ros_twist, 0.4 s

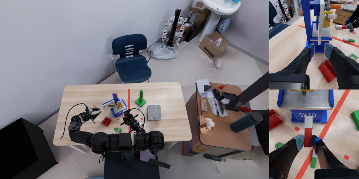R 282 29 116, 61 35 -71, 49 -87 -1, 14. L 315 238 181, 48 -84 -25, -87 -49 -3, 18. Camera -178 -35 1368, 50 -1 -87, -3 -100 0

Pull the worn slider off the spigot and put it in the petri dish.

right_twist: {linear: {x: -0.105, y: -0.170, z: -0.055}, angular: {x: -0.08, y: 0.08, z: 0.00}}
right_gripper: {position: 0.000}
left_twist: {linear: {x: 0.000, y: 0.000, z: 0.000}, angular: {x: 0.00, y: 0.00, z: 0.00}}
left_gripper: {position: 0.018}
